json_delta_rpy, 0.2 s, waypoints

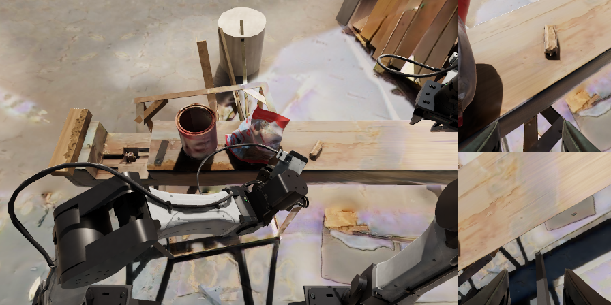R 350 -454 212, 16 -10 -98, -50 -87 0, 41. L 288 -170 72, 70 -45 -55, -54 -84 0, 44. Camera -10 -30 703, 50 1 -87, 0 -100 -1

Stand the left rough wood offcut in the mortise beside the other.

{"right": {"position": {"x": 1.0, "y": 0.1, "z": -2.0}, "rotation": {"roll": 0.2, "pitch": 0.2, "yaw": -0.3}, "grip": 0.43}, "left": {"position": {"x": 20.7, "y": -45.0, "z": -7.1}, "rotation": {"roll": -2.3, "pitch": -5.0, "yaw": -1.0}, "grip": 0.46}}
